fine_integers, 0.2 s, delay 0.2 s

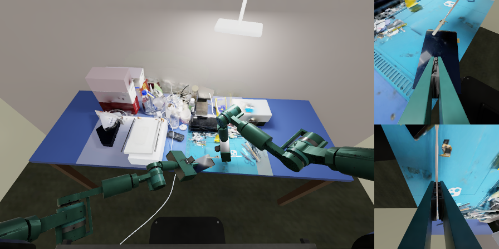R 469 -216 58, -3 -25 -97, 100 -8 -1, 3. L 432 -45 29, 35 -62 -70, -86 -51 2, 0. Base. Camera 59 -1 857, 62 0 -79, 0 -100 0
46860,-21603,5785,21751,20080,-2848,335,43176,-4547,2865,22532,-12678,9272,0,0,0,0

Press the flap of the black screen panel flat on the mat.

46860,-21603,5785,21739,20101,-2845,0,43313,-4275,2551,22534,-12798,9269,0,-8,-2,-3
